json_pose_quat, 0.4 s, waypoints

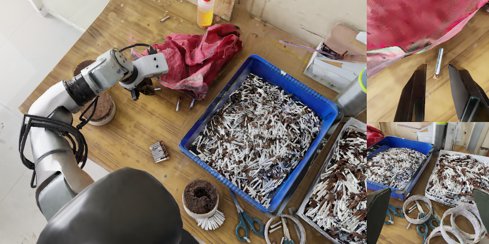R 176 -261 218, 85 45 -26, 46 -89 -1, 82. L 290 287 12, 35 -19 -92, -48 -88 0, 23. Camera 102 -44 756, 23 26 -94, 71 -70 -2
{"right": {"position": [0.176, -0.261, 0.218], "rotation": [0.147, -0.772, -0.189, -0.589], "gripper": 0.082}, "left": {"position": [0.290, 0.287, 0.012], "rotation": [0.052, 0.948, -0.244, 0.199], "gripper": 0.023}}

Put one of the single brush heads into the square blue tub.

{"left": {"position": [0.291, 0.287, 0.012], "rotation": [0.051, 0.946, -0.246, 0.202], "gripper": 0.022}}
